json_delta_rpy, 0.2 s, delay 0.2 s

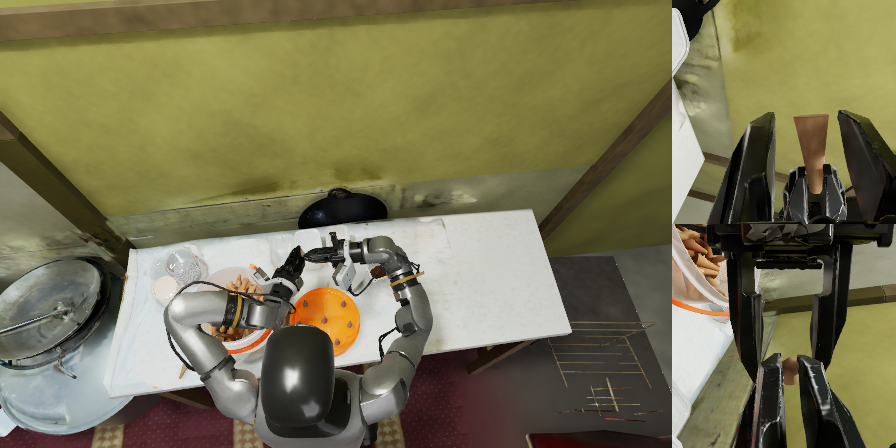R 311 11 300, 4 97 -25, 22 24 95, 8. L 324 34 289, 93 -32 -15, 22 18 96, 30. Camera -88 -49 1114, 52 -1 -86, -1 -100 0

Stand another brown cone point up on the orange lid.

{"right": {"grip": 0.05}, "left": {"position": {"x": -5.1, "y": 4.2, "z": -0.5}, "grip": 0.38}}
